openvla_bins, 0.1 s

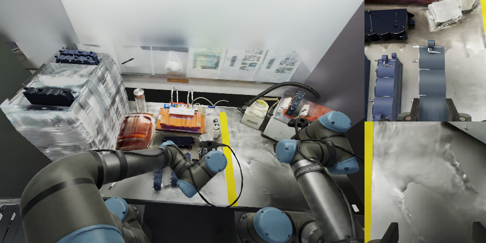R 494 146 821, -2 46 89, 100 6 -1, 88. L 114 215 885, -1 24 97, 100 6 -1, 34. Camera 947, 3 -63 -77

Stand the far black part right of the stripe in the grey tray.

128 128 128 128 128 128 255 122 111 116 128 124 123 1
